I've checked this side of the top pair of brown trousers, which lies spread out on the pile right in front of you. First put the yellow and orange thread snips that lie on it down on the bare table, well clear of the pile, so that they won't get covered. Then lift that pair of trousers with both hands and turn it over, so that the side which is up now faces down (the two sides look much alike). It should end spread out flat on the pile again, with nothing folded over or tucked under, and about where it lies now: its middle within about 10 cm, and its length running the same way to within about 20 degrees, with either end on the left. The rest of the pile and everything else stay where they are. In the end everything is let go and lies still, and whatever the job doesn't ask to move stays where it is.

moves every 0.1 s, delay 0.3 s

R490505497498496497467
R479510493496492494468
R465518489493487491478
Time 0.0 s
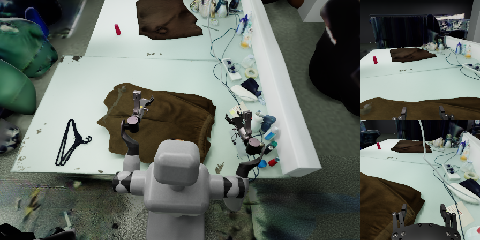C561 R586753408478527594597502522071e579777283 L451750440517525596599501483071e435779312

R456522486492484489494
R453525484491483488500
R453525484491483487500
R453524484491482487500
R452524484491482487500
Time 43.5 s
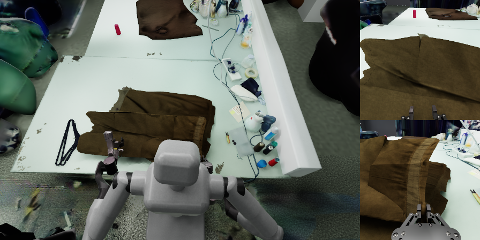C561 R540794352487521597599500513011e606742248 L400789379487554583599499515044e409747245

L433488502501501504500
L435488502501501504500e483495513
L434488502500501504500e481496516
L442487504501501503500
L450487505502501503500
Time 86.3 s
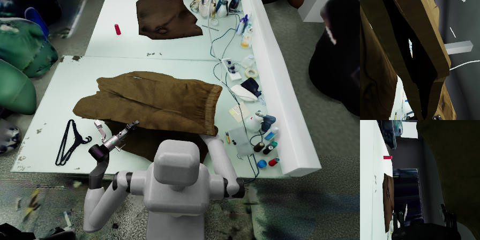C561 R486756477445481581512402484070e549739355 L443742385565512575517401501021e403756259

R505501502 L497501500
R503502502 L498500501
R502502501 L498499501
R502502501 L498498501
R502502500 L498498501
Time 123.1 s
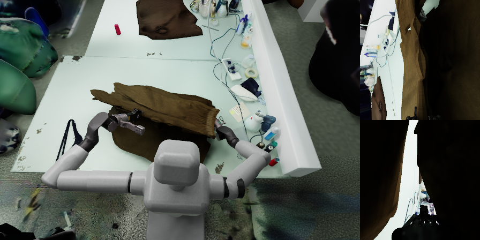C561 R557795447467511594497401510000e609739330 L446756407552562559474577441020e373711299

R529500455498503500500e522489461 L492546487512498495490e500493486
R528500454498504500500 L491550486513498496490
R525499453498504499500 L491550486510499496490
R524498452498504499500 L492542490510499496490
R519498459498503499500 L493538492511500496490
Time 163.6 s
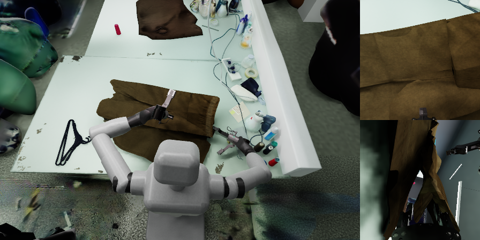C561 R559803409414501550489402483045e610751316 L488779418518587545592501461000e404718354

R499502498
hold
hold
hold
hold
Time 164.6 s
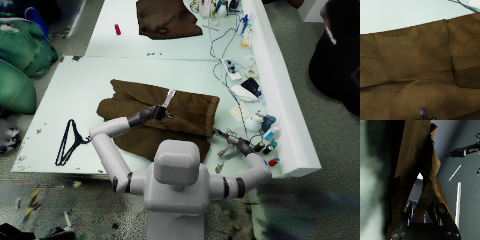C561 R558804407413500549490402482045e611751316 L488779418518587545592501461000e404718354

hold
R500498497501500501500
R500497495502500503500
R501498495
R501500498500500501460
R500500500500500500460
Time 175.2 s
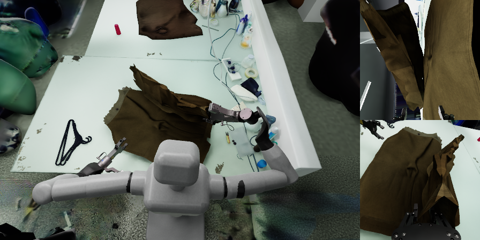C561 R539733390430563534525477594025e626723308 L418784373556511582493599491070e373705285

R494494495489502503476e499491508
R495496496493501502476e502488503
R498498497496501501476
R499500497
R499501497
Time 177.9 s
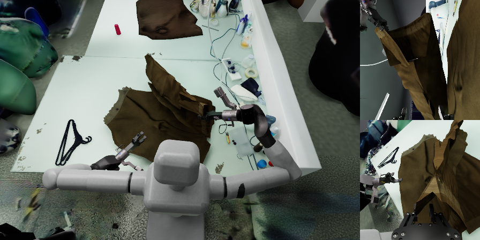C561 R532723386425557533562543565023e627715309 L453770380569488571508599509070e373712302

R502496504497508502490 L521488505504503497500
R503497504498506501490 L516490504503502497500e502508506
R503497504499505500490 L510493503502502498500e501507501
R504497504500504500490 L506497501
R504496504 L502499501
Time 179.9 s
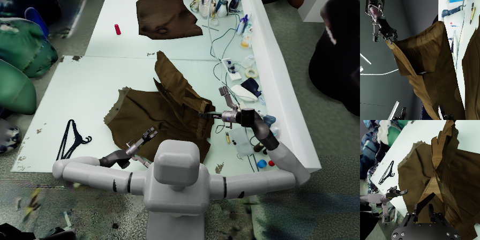C561 R532721387428556541569553549022e629707303 L467763383572478565516597516070e375718311

L533486508501499488486
L540483510501499484500
L545481509501500483500
L544482510501499483500e527541527
L544481510502499483500e531545521
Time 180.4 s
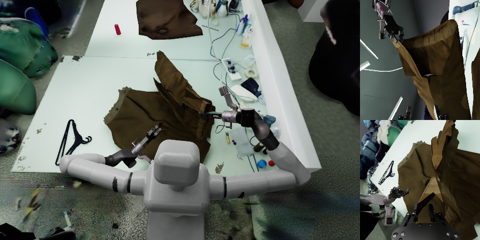C561 R532721387428556541569553549022e629706303 L475759386567467567528594518050e379724319

L542483511501498483500
L542483511501498483500
L543481511501498483500
L538484510501499485500e543543502
L533486508501499487500e540540493
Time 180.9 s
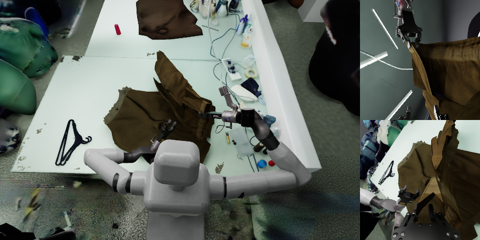C561 R532721388428556541569553549022e629705303 L499748392551446567556580522050e396745333

L521493508499498490500
L517493505500499492500
L511496504500499495500e517516491
L507498503e511516487
L501501502
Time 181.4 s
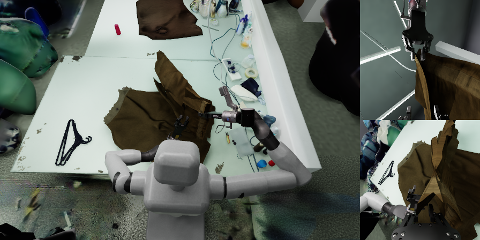C561 R532721388428556541569553549022e629705303 L513742396538436566570567524050e412760335

hold
hold
hold
L505499506
L509498511
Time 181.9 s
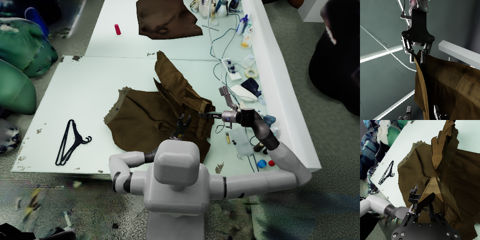C561 R532721388428556541569553549021e629705303 L515741397536435567572565525050e417764333

L510496514
L510495514e514508497
L507491513e511508495
L502490513
L499486510
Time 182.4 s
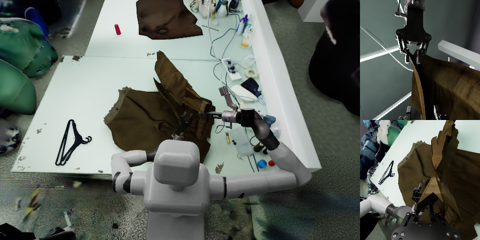C561 R532721387428556541569553549021e629705303 L519740401536435566572565525050e420765334

L498484509
L497482508
L497482508e500499501
L498485507e501501499
L497488505
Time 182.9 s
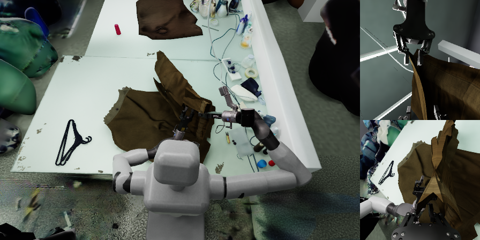C561 R532721387428556541569553549021e629705303 L520735406536435567572565524050e422766334

R499502498 L497490503
R498503497 L497490503
R498503497 L497490503
R498503497 L497491502
R498503497 L496491502
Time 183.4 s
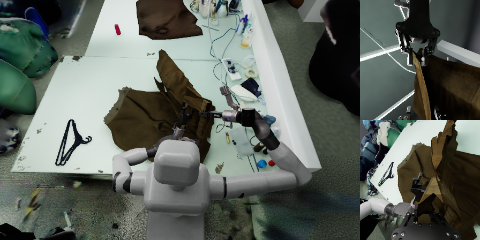C561 R533720389429556542570553548021e629705302 L520731408537436567572566523050e421766334

R498503497 L496491502
R498503497 L497491502
R498503497 L497492502
R498503497 L497492501
R498503497 L497492501
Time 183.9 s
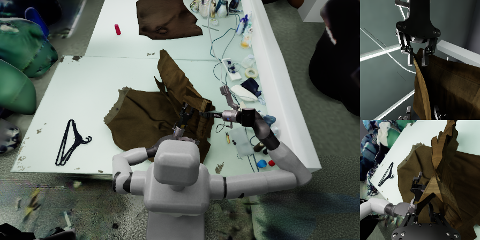C561 R533720389429556542570553549021e629705302 L520731408537436567572566523050e421765334

R498504497 L497493501
R498504497 L497493501
R498504497 L497494501
R498504497 L498494501
R498504497 L498494501
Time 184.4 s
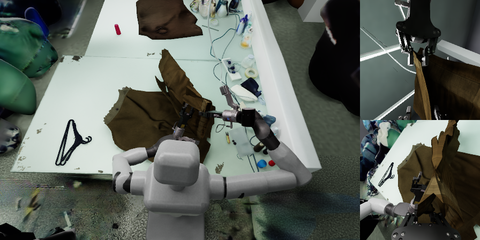C561 R533720389428556542570553549021e629705302 L520731408537436567572566523051e421765334

R498504497 L498494501
R498504496 L498494501
R499505496 L498495500
R499505497 L498496500
R499505497 L498496500
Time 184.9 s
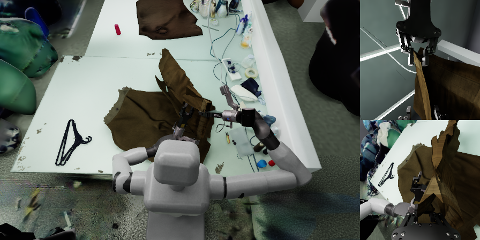C561 R533720389428555543570553549021e629705303 L519730408537436567572566524051e421765334

R499505497 L498496500
R499505497 L499497500
R499506497 L499498500
R499506497
R499506497
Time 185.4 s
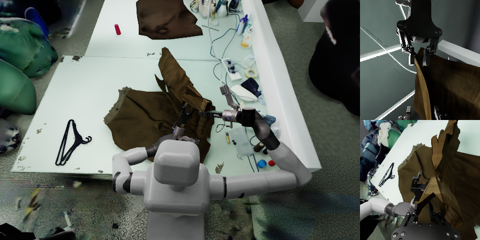C561 R533719389428555542569553549021e629705302 L519730409536435567572565524051e421765334

R499506497
R499506497
R499506497
R499506497
R499506497
R499506497
R499506497 L502501501
R499506497 L505503501
R499506497 L507504503500500500488
R499506497 L508504504500501500488
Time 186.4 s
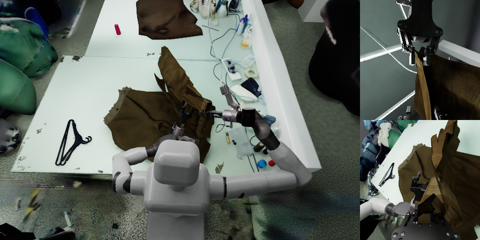C561 R532719389428555542569553549021e629705302 L519729409536435567572565525051e422765335

R498505496 L509503504500501500480
R500503500500500499487 L510506504499501501486
L510512504498501502481
L510512504498500502488
L509512502498500502475
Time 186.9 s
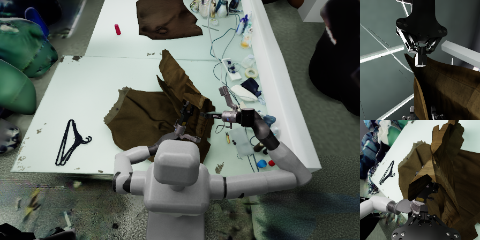C561 R532721387428556541569553549000e629705303 L521727411534432566574562526030e425765336

L507511501498501502478
L505511500498501502481
L505511500498501502483
L505511499498501502483
L505511499498501502483
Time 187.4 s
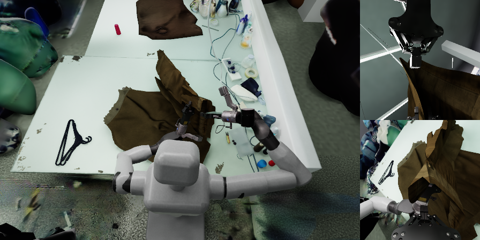C561 R532721388428557541570553549000e629705303 L523728412533432566574562527018e427765337

L504510499
L502507500
L501504500
L501503500
L500502500
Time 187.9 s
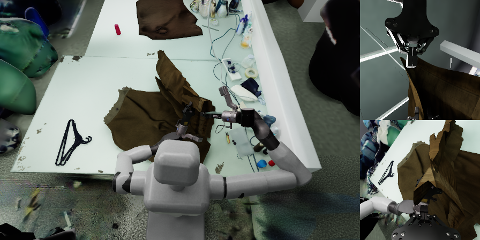C561 R532721388428557541570552549000e629705303 L524729412535434566573563525017e427766337

hold
hold
hold
R509498496504500500500
R517496492509499500500
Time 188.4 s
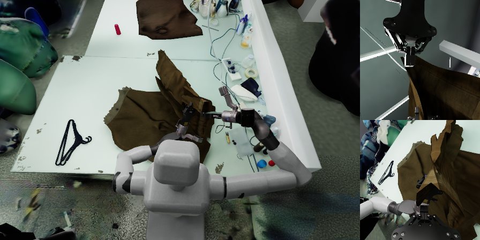C561 R532721388428557541570552549000e629705301 L524730412535434566573564525016e427766337

R528497487513499500500
R534499484517499499500
R528509491518500500540
R518519498517500500540
R510529502517500500540
R508532505517499500536
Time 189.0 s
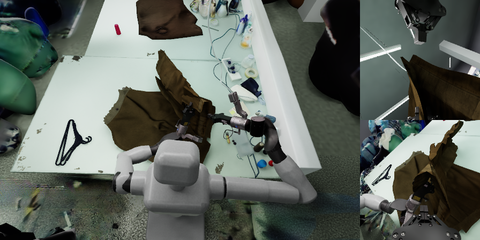C561 R545719384428544554569535563007e630708283 L524730412535434566573564525016e427766337

R505534506516499500523
R504533507516499500512
R496528510509499500500
R489523514502500501500
R482514516
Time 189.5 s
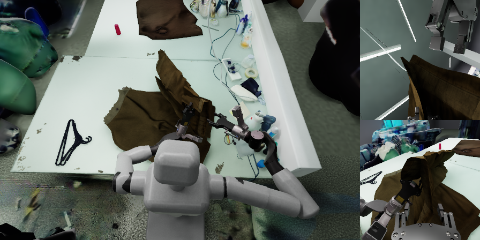C561 R548730388428525565569512572061e628708273 L524730412535434566573564525016e427766337

R480511516
R481507515 L501499499
R484507513
R488506509 L502499498
R489503505 L503500497500501500487
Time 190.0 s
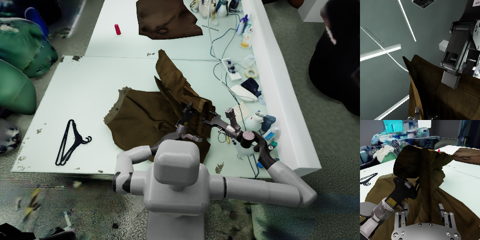C561 R541738396428521566569508572062e630708285 L523731412535434567573564525015e427766337

R491501503 L504500497500501501488
R495502502 L502500498500501500489
R499502501 L499500501500500500489
hold
hold
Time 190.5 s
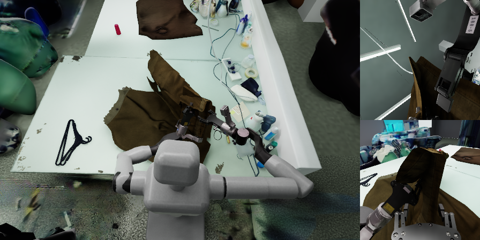C561 R537739399428521566568509572063e630709292 L524730412536434566573564525012e427766337

hold
hold
hold
hold
hold
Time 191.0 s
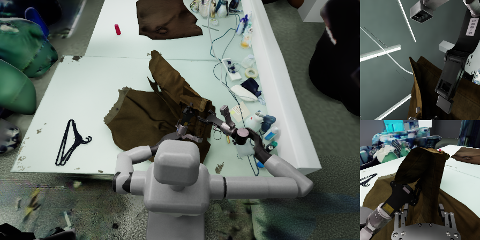C561 R537739399428521566568509572063e630709293 L524730412536434566573564524012e427766337

hold
hold
hold
hold
hold
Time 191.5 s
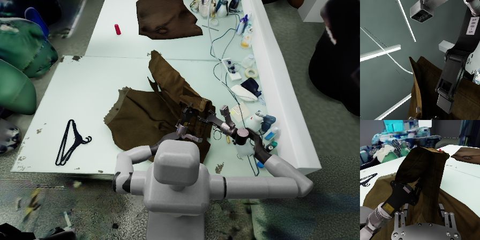C561 R537740399428521566568509572063e630709293 L524730412536434566573564525012e427766337

R503501503502498497500 L499501499499501502490
R506501506504497494500 L497502499497501504490
R509501510508496490500 L495502497495503506490
R511500513510495488500 L494503496494504508490
R512499514510494488500 L493503495493504509490
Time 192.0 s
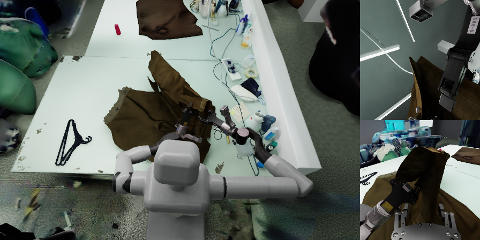C561 R538740400427522565568506574063e630709293 L523731412537436567571566523012e425765337

R511498514510494487500 L493503495493504509490
R511497514511494487500 L493502495494504508490
R512495516511495488500 L493503496494504508490
R515494519511496488500 L493503496493504509490
R517493520511497487500 L492503496493504509490
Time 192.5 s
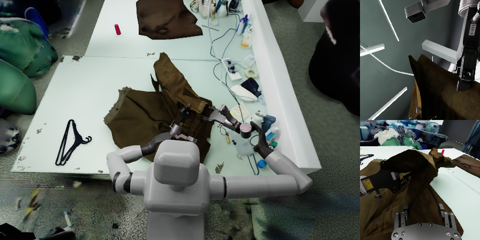C561 R542742405426528561557480579063e630709296 L521733411550451571562578511011e413760335

R517492520512497487500 L491501496494503509488
R517492520512497487500 L491499497494503508487
R515492519510497487500 L491496498495504508490
R507490514510495487500 L492496498495504508490
R505490512510495489500 L494494498496503507490
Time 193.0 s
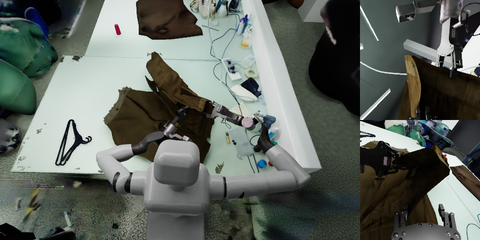C561 R547741411426533559542454578064e629708301 L518736410562470573548588495011e402753334

R503491510508495491500 L495494497496503506490
R503493507506496493500 L496495498498502504490
R502494506505497495500 L497495499499502503490
R501496504503498496500 L499496498
R500496502502499498500 L500494498
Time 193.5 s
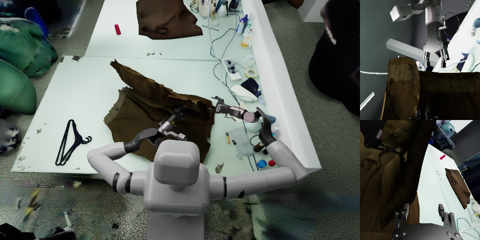C561 R551738418429538559525436572063e628707305 L514737409569486571536592483011e395745333

R499496501 L501495498
R499498500 L501496498
R499498500 L501496498
R499498500 L501497499
R499498500 L501498499
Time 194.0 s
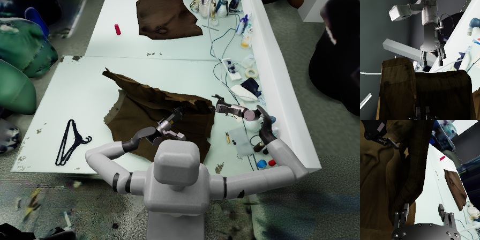C561 R552737419429539559521432570063e628707307 L513737409570489571533593482011e393743333

hold
hold
hold
hold
hold
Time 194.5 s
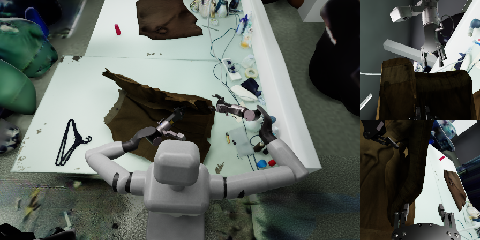C561 R552737419429539559521432570063e628707306 L514736409570488570533593482012e393743333

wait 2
R503500495497502505500
R505501490494505511500
R511504483490508518460
R513507478486510522460
R514507478485511524460
R512507478486511524466
R507509480486511524478
R502510481485511524492
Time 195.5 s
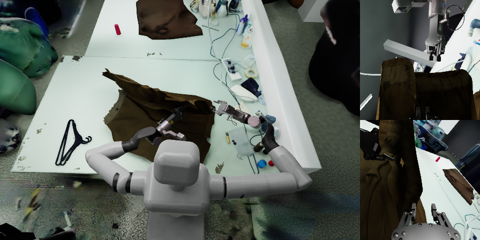C561 R554736412426527562546452575027e630708297 L514736409570488570533593482012e393743333

R494511484485511524500
R489512486486511524500
R481513489486510524500
R477515491486510525500
R473515491486509525500
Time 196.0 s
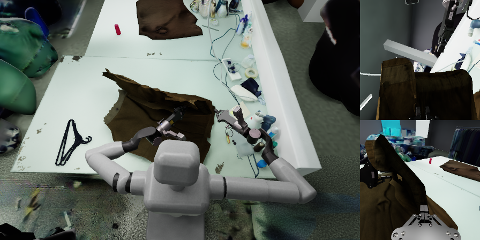C561 R555738404431511572572497569000e630708287 L514736409570488570533593482012e393743333

R472516491485509524500
R472515492485509524500
R472514491485509525500
R474514495485509525500
R474513499486508524500
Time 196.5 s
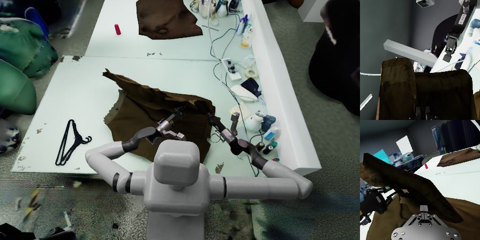C561 R544742401444501583574545550000e630710293 L514736409570488570533593482012e393743333

R474510509492504514500e491523534
R473507518497500504500e489523531
R480506526
R482504529
R484502531
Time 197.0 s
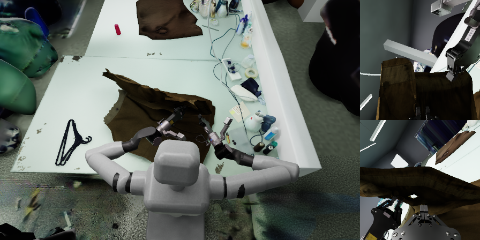C561 R532746403455499589557576529000e627717309 L514736409570488570533593482012e393743333

R484500531
R486501527
R488501524
R491501518
R494501514e493508508
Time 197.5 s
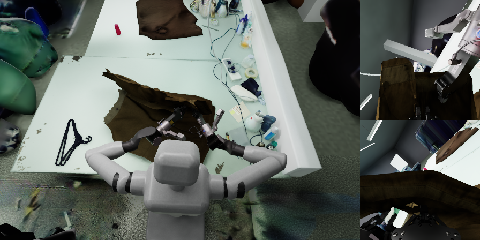C561 R523747417455500589557577529000e620723323 L514736409570488570533593482012e393743333

R496501509e496507503
R498503505
R499503502
R501504501
R501504501
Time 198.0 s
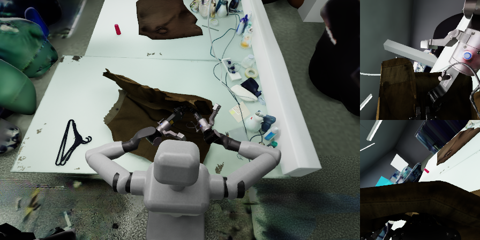C561 R519746424455499589557577529000e616726329 L514736409570488570533593482012e393743333

R501503501
hold
hold
hold
R502501504 L499500499
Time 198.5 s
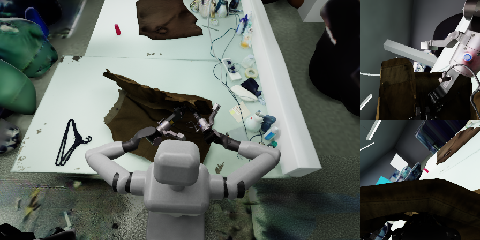C561 R519747424455500589557577529000e616726329 L514736409570488570533593482012e393743333

R503501509 L499500497501501499490
R505500515 L497499494502502498490
R506499519 L496500491503502498490
R507498521 L493499487504503496490
R508499521 L493497483505505494490
R511504520 L494490480507506494490
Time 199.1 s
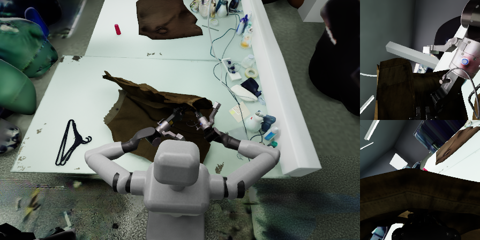C561 R520748428454501589557577529000e616726330 L513735407571485569535592484012e392743332

R510502517 L493490481505505495490
R512505517 L494484482506505494490
R516508517499504499500 L497478479507506493490
R515508515498504499500 L499476481506506494487
R515509513498504499500 L501475483505506494487
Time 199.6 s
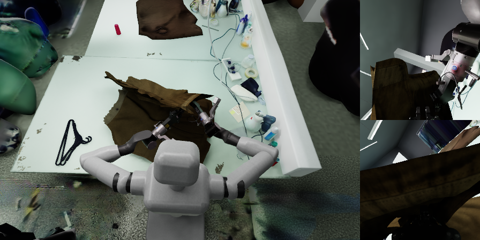C561 R520746435452499588555577532000e614727332 L508734402573474564541591490013e388741327

R516508512498504499500e500505498 L503475484505505495487
R512508508498503499500 L502478487505504495490
R503500502 L498495499
R501498501 L498499502
R500498501 L499501502
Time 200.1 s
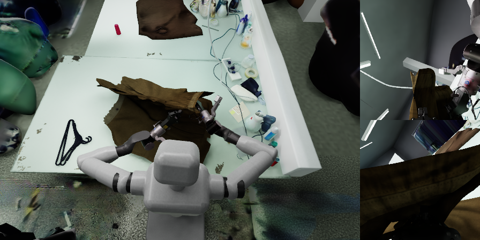C561 R524750440455501589557577528000e613728332 L507724395574462555549587494000e386740325

R500500500 L500500500
hold
hold
L499501502
R500498500 L499502502
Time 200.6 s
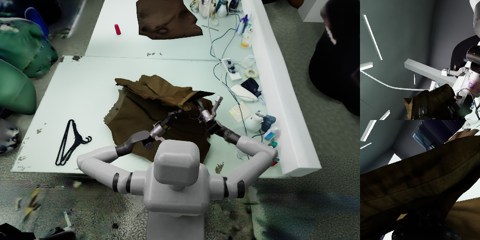C561 R525750440455501589558577528000e613728332 L507723394574462555549587495000e386739325

R499497500 L499502501
hold
hold
hold
hold
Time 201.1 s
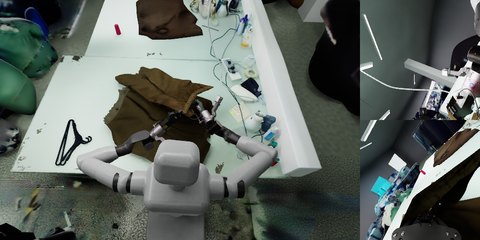C561 R525750440455501589557577528000e613728332 L507723395574462555549587495000e386739325

hold
hold
hold
hold
hold
